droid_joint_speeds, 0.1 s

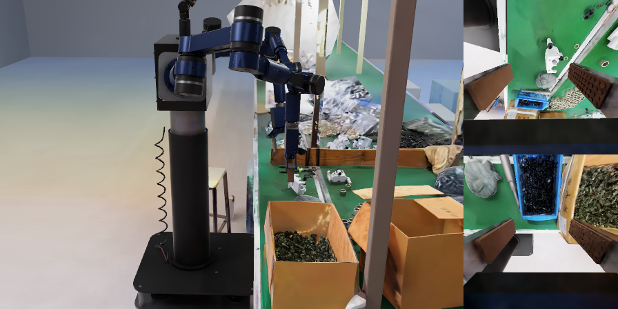R joints -5 21 -113 96 72 56, 344 -336 210, 0 0 -100, 0 -100 0, 75. L joints 2 64 -93 93 -54 -12, 352 38 170, 10 -30 -95, 94 33 0, 75. Torso joints 89. Base. Camera 212 -1901 860, -4 94 -34, 100 4 0

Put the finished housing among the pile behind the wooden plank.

[0.00, 0.00, 0.00, 0.00, 0.00, 0.00, 0.00, 0.00, 0.00, 0.00, 0.00, 0.00, 0.00, 0.00, 0.000, 0.052, 0.004, 0.00]
